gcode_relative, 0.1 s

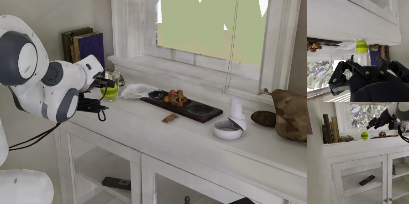R 594 94 86, 90 14 -40, -16 99 0, 87. Camera -492 -622 550, 84 39 -38, 42 -91 0

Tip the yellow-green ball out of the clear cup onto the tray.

G91 G1 X9.1 Y0.9 Z-4.5 A0.0 B0.0 C0.0 S87.2
